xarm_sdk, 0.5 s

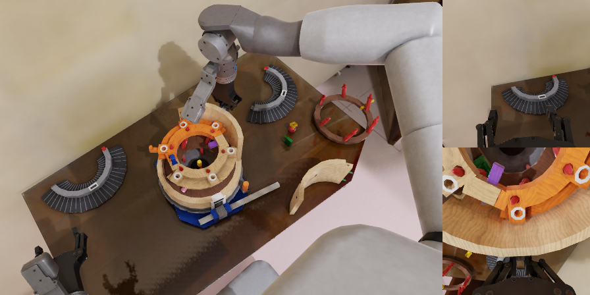R 511 -291 206, 3 -9 -100, 96 28 0, 11. L 469 216 214, 96 -15 -25, -16 -99 -1, 72. Camera 130 48 901, 37 -31 -88, -65 -76 0
right.set_servo_cartesian([511.5, -290.8, 205.7, 179.7, 5.4, 105.9])
right.set_gripper_position(124)
left.set_servo_cartesian([469.1, 216.5, 214.3, -177.3, -75.3, -11.6])
left.set_gripper_position(845)

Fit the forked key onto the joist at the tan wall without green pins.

right.set_servo_cartesian([510.6, -289.9, 201.4, 179.9, 5.4, 106.2])
right.set_gripper_position(0)
left.set_servo_cartesian([469.1, 216.5, 214.2, -177.3, -75.2, -11.7])
left.set_gripper_position(850)
